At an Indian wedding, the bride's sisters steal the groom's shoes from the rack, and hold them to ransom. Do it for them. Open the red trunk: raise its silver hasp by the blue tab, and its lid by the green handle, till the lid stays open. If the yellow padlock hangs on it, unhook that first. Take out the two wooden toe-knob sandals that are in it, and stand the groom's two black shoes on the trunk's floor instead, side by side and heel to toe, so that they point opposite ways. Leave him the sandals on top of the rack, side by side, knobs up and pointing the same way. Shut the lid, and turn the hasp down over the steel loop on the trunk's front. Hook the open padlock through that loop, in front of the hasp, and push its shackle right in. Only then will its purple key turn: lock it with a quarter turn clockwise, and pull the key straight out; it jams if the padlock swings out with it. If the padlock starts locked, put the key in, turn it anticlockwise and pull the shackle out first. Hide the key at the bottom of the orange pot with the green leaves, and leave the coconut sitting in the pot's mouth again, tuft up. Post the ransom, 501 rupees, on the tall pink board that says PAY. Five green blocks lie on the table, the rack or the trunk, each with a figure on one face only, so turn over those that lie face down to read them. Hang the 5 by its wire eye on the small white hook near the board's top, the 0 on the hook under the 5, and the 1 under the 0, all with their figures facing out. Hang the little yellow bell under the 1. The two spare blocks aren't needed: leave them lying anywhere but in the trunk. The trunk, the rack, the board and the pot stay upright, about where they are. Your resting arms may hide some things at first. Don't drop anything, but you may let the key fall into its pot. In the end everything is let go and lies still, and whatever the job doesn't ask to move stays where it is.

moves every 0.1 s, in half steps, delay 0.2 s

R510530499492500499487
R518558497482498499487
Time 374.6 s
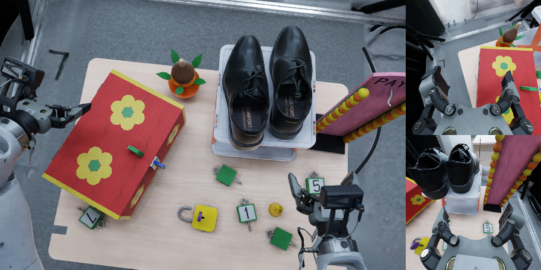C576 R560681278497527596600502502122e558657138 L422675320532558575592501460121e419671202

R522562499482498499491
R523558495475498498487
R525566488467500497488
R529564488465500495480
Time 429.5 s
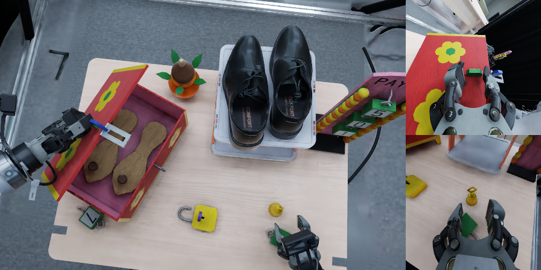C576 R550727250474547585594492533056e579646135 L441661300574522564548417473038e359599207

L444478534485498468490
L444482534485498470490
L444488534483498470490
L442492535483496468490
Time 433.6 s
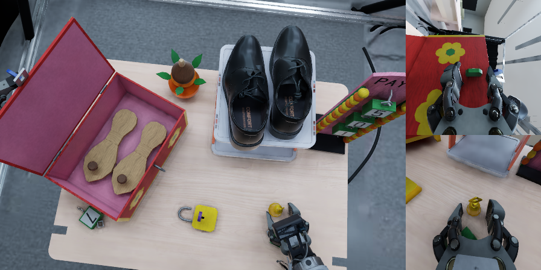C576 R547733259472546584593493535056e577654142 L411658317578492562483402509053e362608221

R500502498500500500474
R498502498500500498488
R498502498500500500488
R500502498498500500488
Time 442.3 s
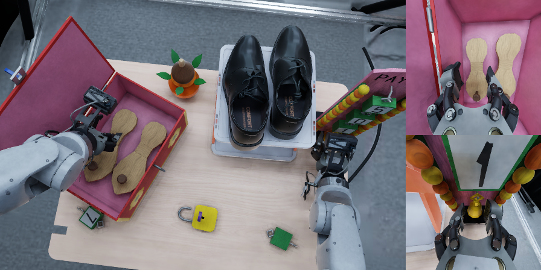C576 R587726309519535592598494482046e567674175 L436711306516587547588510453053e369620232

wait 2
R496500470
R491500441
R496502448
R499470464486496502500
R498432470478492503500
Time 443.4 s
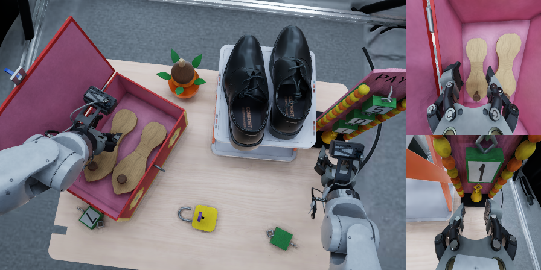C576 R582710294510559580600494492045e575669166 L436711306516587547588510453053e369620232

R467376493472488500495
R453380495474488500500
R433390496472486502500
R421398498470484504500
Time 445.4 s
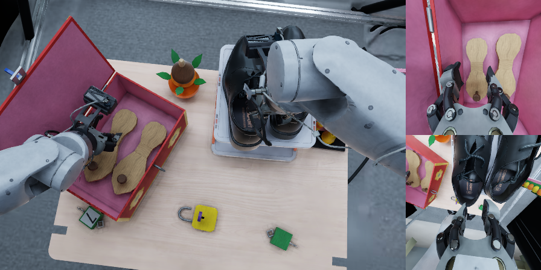C576 R527661301495600507599504512035e590601246 L436711306516587547588510453053e369620232

R463494510493504495500
R471496508495504497500
R477498505495504497500
R482498503496502499500e471470508
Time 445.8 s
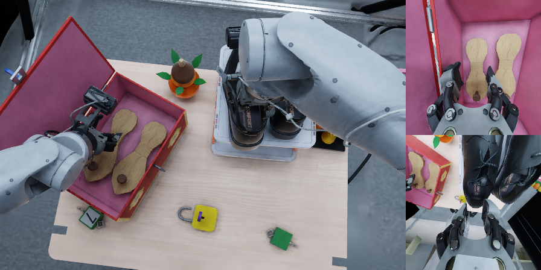C576 R520660303498600503600501508035e581596251 L436711306516587547588510453053e369620232

R484498502496502499500e473468506
R489496508
R487496506497502496500
R484498502
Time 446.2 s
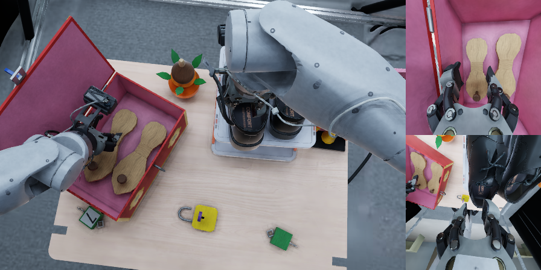C576 R517660304500600500600500506035e575591252 L436711306516587547588510453053e369620232

R488498502e478476501
R494500499e488476500
R505498503
hold
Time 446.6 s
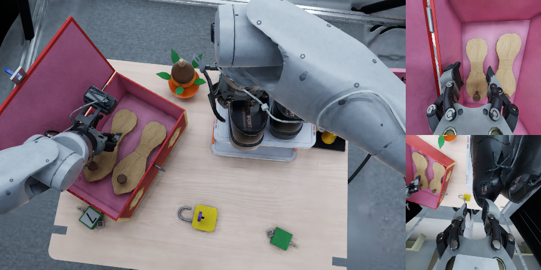C576 R515660304500600499600500506035e572590253 L436711306516587547588510453053e369620232

hold
hold
R496530501498504500500
R494554503498506500500
R493552497496506501500
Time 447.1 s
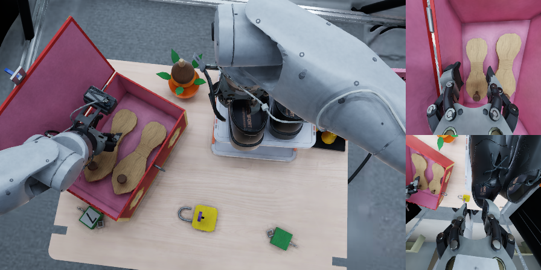C576 R515663305501600499600499504035e571590253 L436711306516587547588510453053e369620232

R495542497e490506503
R496538499e490496501
R502534502
R502522500
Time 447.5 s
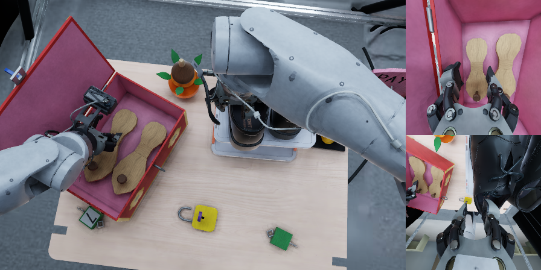C576 R514671305500600498600500502035e570593254 L436711306516587547588510453053e369620232

R500520498
R500520498
R500520498e492490501
R500518500e490486499
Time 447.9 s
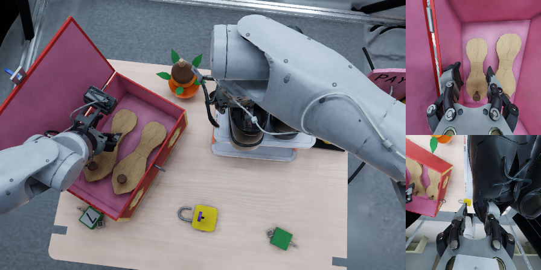C576 R514674305500600498600500502035e569593254 L436711306516587547588510453053e369620232

R505512503
R502514500
R500512498
R499508496500502500465
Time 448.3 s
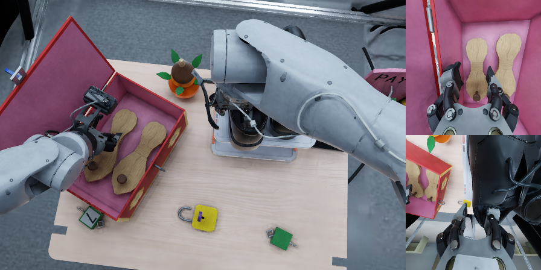C576 R514677305500600498600500502035e568592255 L436711306516587547588510453053e369620232

R500502498500502500465
R499502496498500500478e496492501
R500500498498500500489e496492501
R502500498500500498490
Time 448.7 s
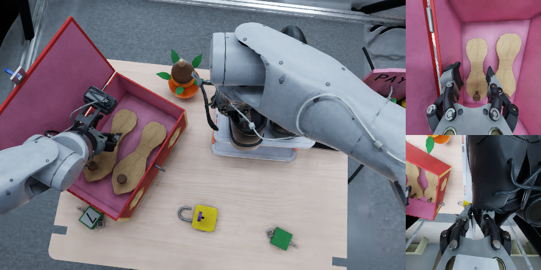C576 R514678305500600498600500501011e568593255 L436711306516587547588510453053e369620232

R500500498500500500490
hold
hold
hold
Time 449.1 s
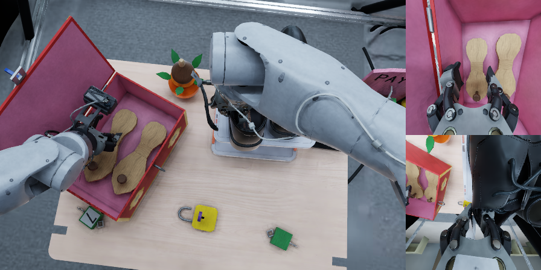C576 R514678304501600498600500501011e568590254 L436711306516587547588510453053e369620232

hold
R499466496
R497432492
R482440476504500501490
R469466454507502503490
R462488433503500506490
R478490463
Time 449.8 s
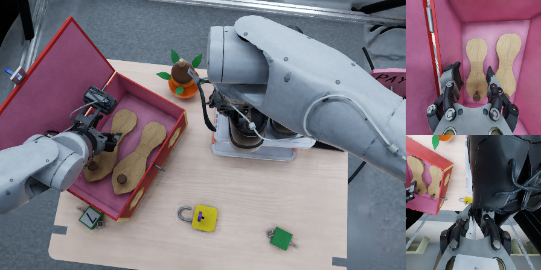C576 R511670299500600499600500500011e570586253 L436711306516587547588510453053e369620232

R483492464504502501490
R477496451506508501490e476414475
R476496435508506497490e470412472
R490496459507504495490
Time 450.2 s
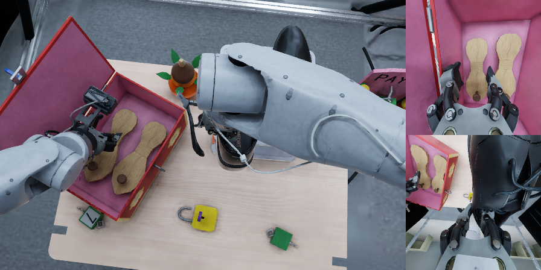C576 R505669288496600500600504497011e571581250 L436711306516587547588510453053e369620232

R490500459508506497490
R482504444508510499490e479456481
R480504430506508497490e475456481
R488500457506504497490
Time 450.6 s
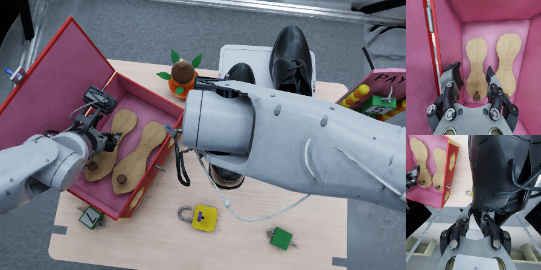C576 R501670277497600504599504490011e567570247 L436711306516587547588510453053e369620232

R488504457506506499490
R482506444506512499490e463458479
R477508427504512499490e443442470
R492504459507506495490
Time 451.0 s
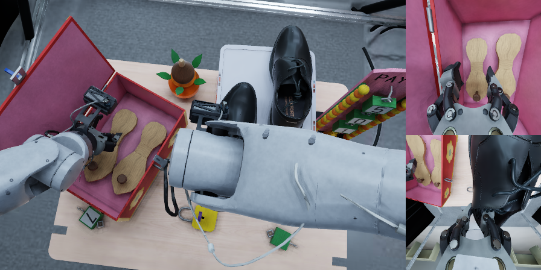C576 R497671266497600506598504482011e563564244 L436711306516587547588510453053e369620232

R500508458505508495491
R496514444504516497491e449462469
R497518428502518498491e440460466
R502510461505510495491
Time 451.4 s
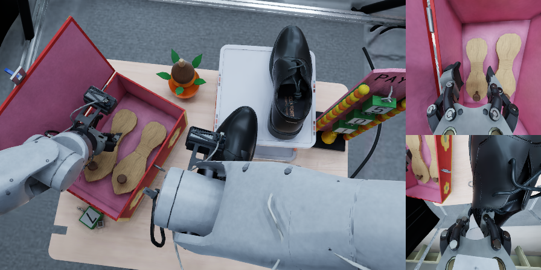C576 R495673254498600509596504472010e555557239 L436711306516587547588510453053e369620232

R517520465501516494491
R524532458499528496491
R527530464497520496491
R534534481497520496491e503518518
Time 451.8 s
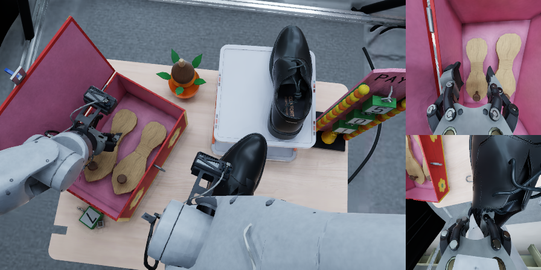C576 R497678244502600509590502457010e548554237 L436711306516587547588510453053e369620232

R541546488496528499491
R538544482494524499491
R538546496496518499491
R540554510496516501491e530546538
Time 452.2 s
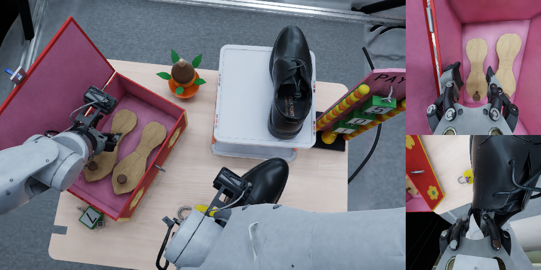C576 R503685241504600506583500444010e548557240 L436711306516587547588510453053e369620232

R546562511492518501491e541556543
R529542508494514503491
R530540510496512503491
R535550517496514503491
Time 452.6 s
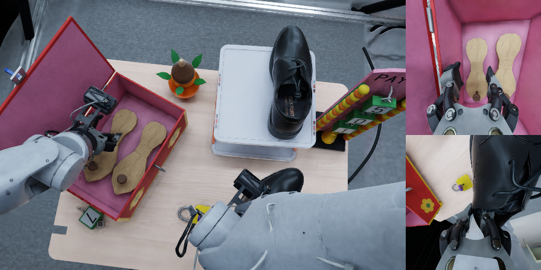C576 R510695243504600503577499436010e552565246 L436711306516587547588510453053e369620232

R543558518496516501491
R530542514496512503491e529540520
R524534511496508503491e531536516
R522532513498508502491
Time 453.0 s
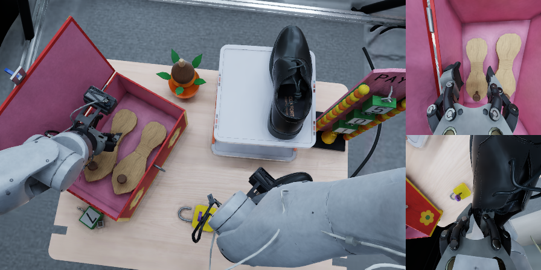C576 R516704246502600501572499430010e556571249 L436711306516587547588510453053e369620232

R522530511498508500491
R518524510498506500491
R514518510
R511516508500504502491
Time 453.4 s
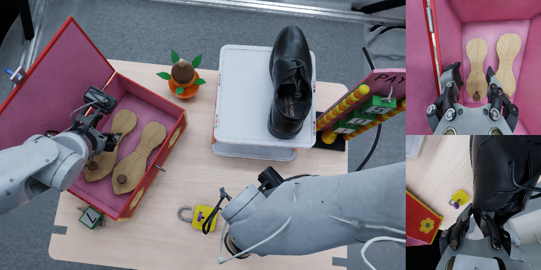C576 R520710248501600499568499427010e560577251 L436711306516587547588510453053e369620232

R509514507
R511512506500504500491
R509512507
R509512507500504500491
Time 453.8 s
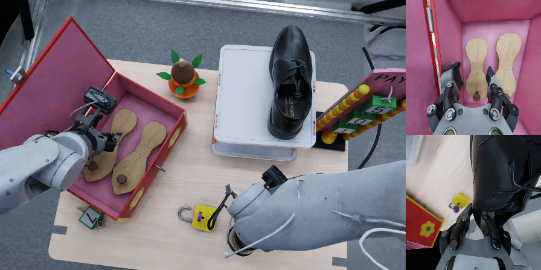C576 R522712249500600499567499426010e561578252 L436711306516587547588510453053e369620232

R507510505
R503504504
hold
Re510504501
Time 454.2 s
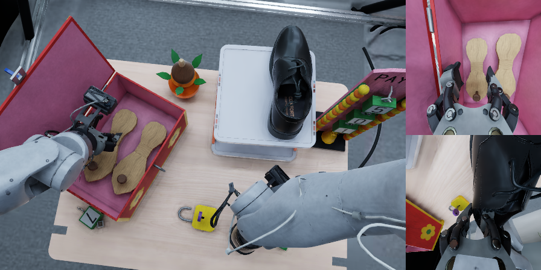C576 R523714249500600499566499425010e562580252 L436711306516587547588510453053e369620232

Re510504501
hold
hold
hold
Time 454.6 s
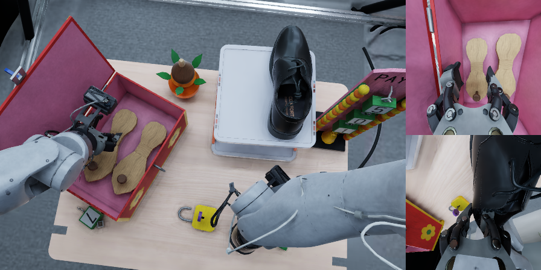C576 R523714249500600499566499425010e563581253 L436711306516587547588510453053e369620232

R495510519509500507491
R490516530518502513491
R497514519511502508491
R502518502505502503491
R500522502
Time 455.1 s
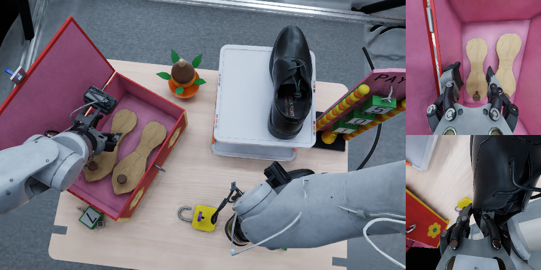C576 R521716254494600507565509425010e564583253 L436711306516587547588510453053e369620232

R502522502502500502491
R503518504
R502512502
R500512500
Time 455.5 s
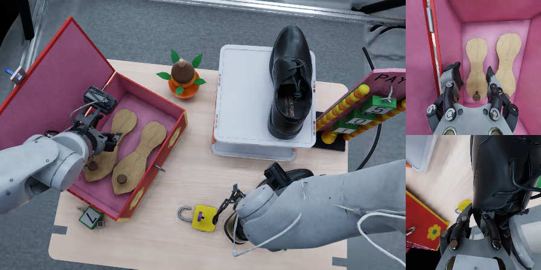C576 R521720255492599509565512425010e565586254 L436711306516587547588510453053e369620232

R500514500e505518503
R502518498e505520503
R502512500
R502506498500502500521
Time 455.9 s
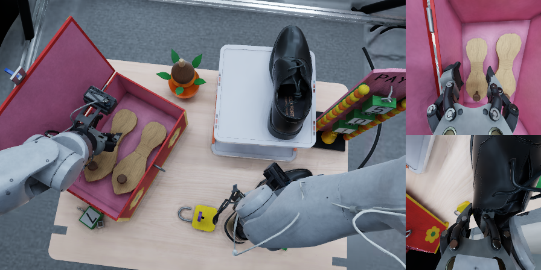C576 R521722255492599510565512425010e565588254 L436711306516587547588510453053e369620232

R501504496500502500521
R501504496500500500517
R501502496
R501502496
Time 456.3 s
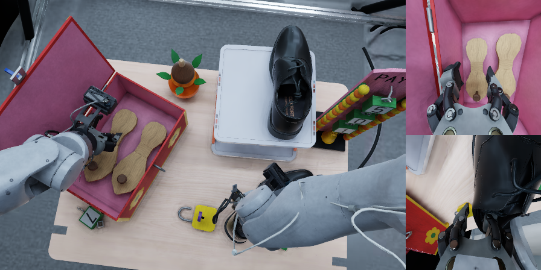C576 R521723255492599510565513425029e565589255 L436711306516587547588510453053e369620232

R503502495
R503502495
R501502496
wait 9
R503456495
R507412491
R507390519502490500500
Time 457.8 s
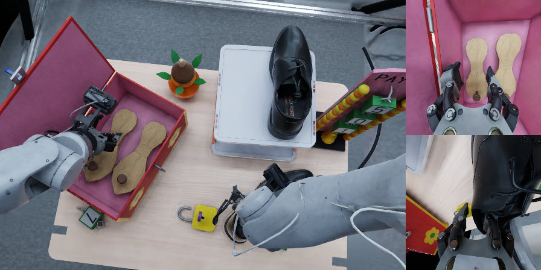C576 R522721253493599509565511425029e566585253 L436711306516587547588510453053e369620232

R506392542504480497500e543416451
R506394566508472497500e539426450
R501396575506466497500
R509402590503466495500
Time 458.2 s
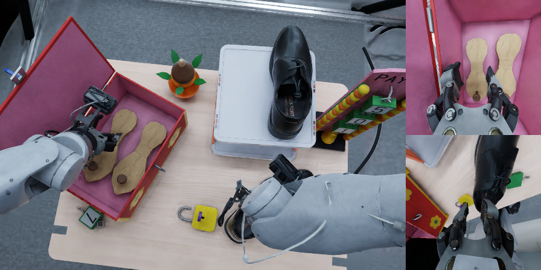C576 R524700257494600507575509435029e571571246 L436711306516587547588510453053e369620232

R513406599504466497500
R517408601502468498500
R517410599499470496500
R517410599499470496505
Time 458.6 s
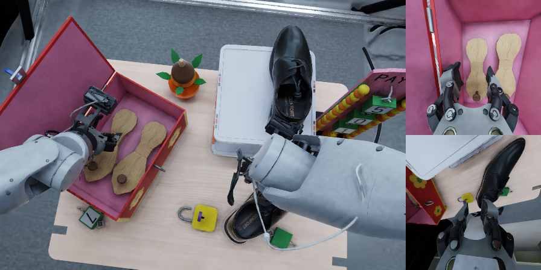C576 R527683273496600504590506457029e574562239 L436711306516587547588510453053e369620232

R516412597499468496505
R519432588501474496500
R522454580501478496500
R522468567497480496500
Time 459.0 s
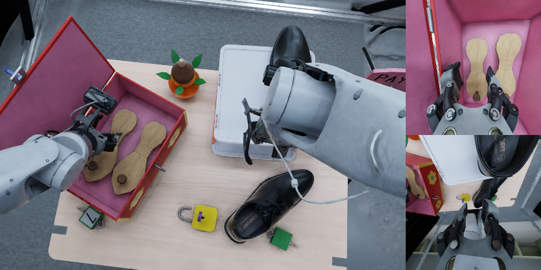C576 R532666292498600501598502481033e570559238 L436711306516587547588510453053e369620232

R515478548499488496500
R514486540500490498500
R513490536498488498500
R516490538500492498500
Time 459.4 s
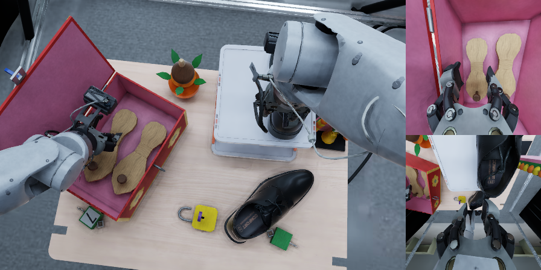C576 R534662300499600499600501491033e566560240 L436711306516587547588510453053e369620232

R511492531500492498500e500516512
R510494525500494500500e502516512
R503494520500496502500
R507494517500496500500
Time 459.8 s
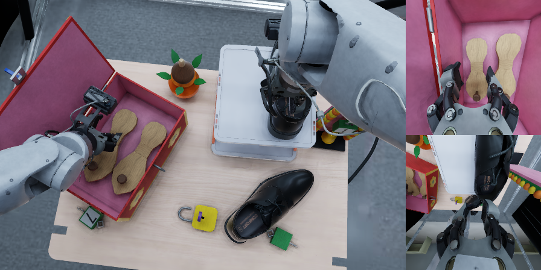C576 R537661306500600499600500497033e565562243 L436711306516587547588510453053e369620232

R506494515
R506496515500496500500
R507496517500494500500
R506496511
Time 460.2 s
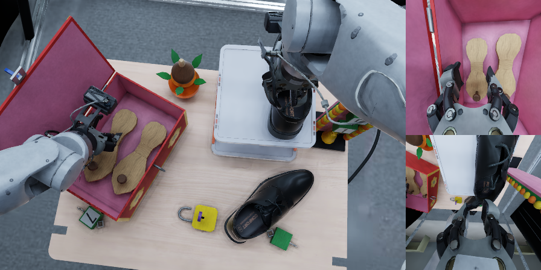C576 R538660309500600498600500500033e564564244 L436711306516587547588510453053e369620232

R503498506
hold
hold
hold
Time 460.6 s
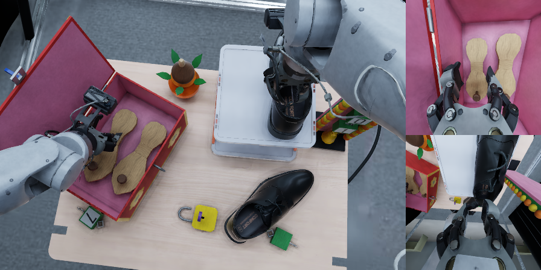C576 R539660311500600499600500502033e564566245 L436711306516587547588510453053e369620232

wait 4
R500530500
R498554500
R499552496
R499542496
R500538498
R499536496
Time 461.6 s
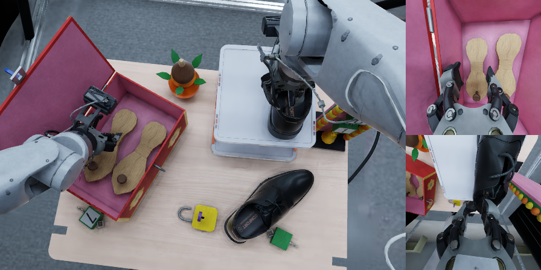C576 R538668311500600499600500502033e564569247 L436711306516587547588510453053e369620232

R499526496
R500520498e509516507
R500518500e509516507
R496516499
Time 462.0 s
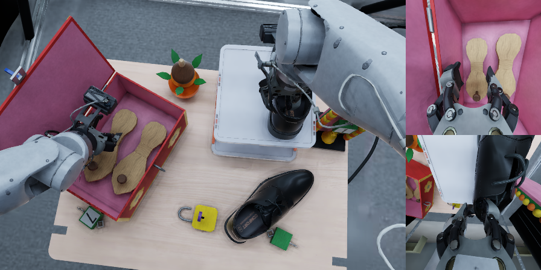C576 R539674311501600498600499502033e564572248 L436711306516587547588510453053e369620232

R498514502
R498514500
R498516500
R500510500
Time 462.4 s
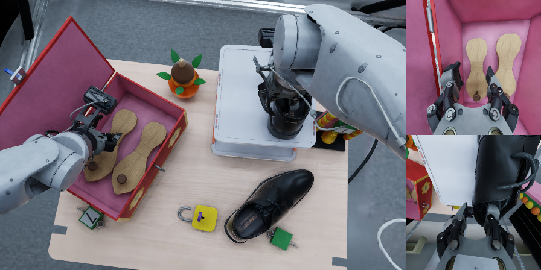C576 R539677311501600498600500502033e565574249 L436711306516587547588510453053e369620232

R500504500500502500467
R500500502500502500467
R498500502500500500479
R498500500500500500491
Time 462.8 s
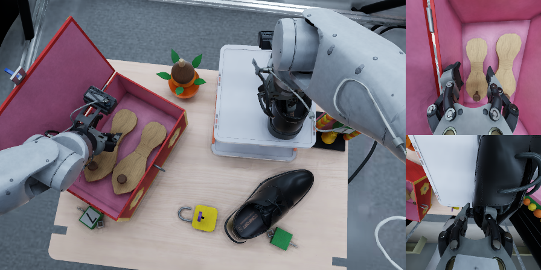C576 R539678311501600498600500502010e565575250 L436711306516587547588510453053e369620232

R500500500500500500492
R500498500500500500492
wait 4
L499526496
L501548494
L501544490
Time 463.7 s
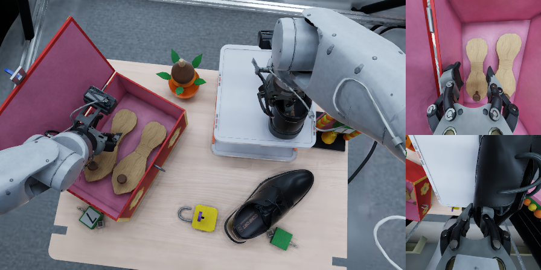C576 R538678311501600498600499502009e565575250 L437712307516586548588510453053e370621232

L499536494
L500534498
L499536494
L499524496
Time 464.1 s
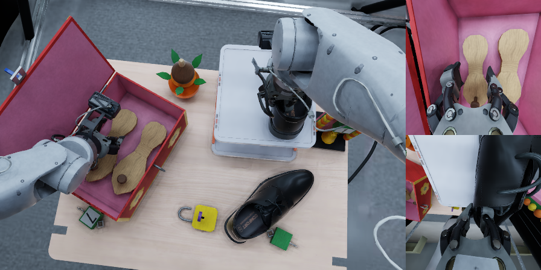C576 R538678310501600498600499502009e565575250 L437720305516586548588510453053e371624233

L500518498
L500518500
L500518498
L500518498
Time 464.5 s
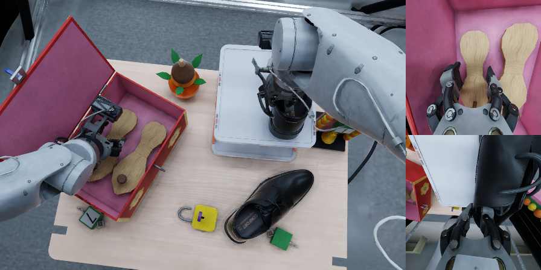C576 R539678310501600498600499502009e565575250 L437725305516586548588510453053e373626233

L500516498
L500516498
L499514496
L501508496498500500471
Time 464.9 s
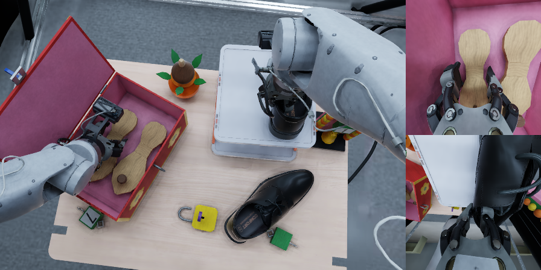C576 R538678310501600498600499502009e565575250 L437727305516586548588510453053e373627234

L502504498498500500471
L501504496498500500477
L499504496498500500479
L499504496500500500479
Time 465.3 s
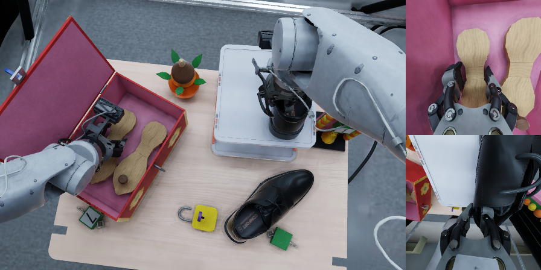C576 R538678310501600498600499502009e565575250 L437728305516586548588510453047e374628234

L499504496500500500479
L499504496
L499504496
L499504496
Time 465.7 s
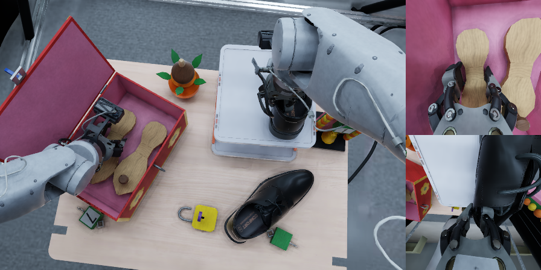C576 R538678310501600498600499502009e565574250 L437728306516586548588510453046e373628234

L499504496
L499504496
L499504496
L499504496
L499504496
L499504496
L499504496
L499504496
L499504496
L499504496
R500470498 L499458496
R499438496 L499412496
R496450474502504500493 L503394510502500500481
R495480450 L504404516504500499481
